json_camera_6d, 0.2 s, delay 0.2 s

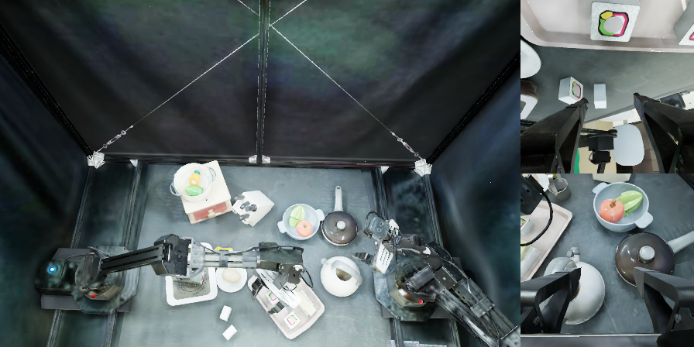R 288 211 1139, -67 6 74, 44 -77 46, 59. L 3 382 1114, -39 71 59, 71 64 -30, 47. Camera 1247, 2 -44 -90
{"right": {"position": [0.288, 0.211, 1.139], "rotation": [-0.605, -0.629, -0.488, 0.436, -0.775, 0.458], "gripper": 0.059}, "left": {"position": [0.003, 0.382, 1.114], "rotation": [0.591, -0.300, 0.749, 0.706, 0.641, -0.300], "gripper": 0.047}}

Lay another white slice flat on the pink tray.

{"right": {"position": [0.288, 0.211, 1.139], "rotation": [-0.604, -0.629, -0.488, 0.436, -0.774, 0.459], "gripper": 0.059}, "left": {"position": [-0.022, 0.390, 1.112], "rotation": [0.748, -0.080, 0.659, 0.428, 0.818, -0.385], "gripper": 0.046}}
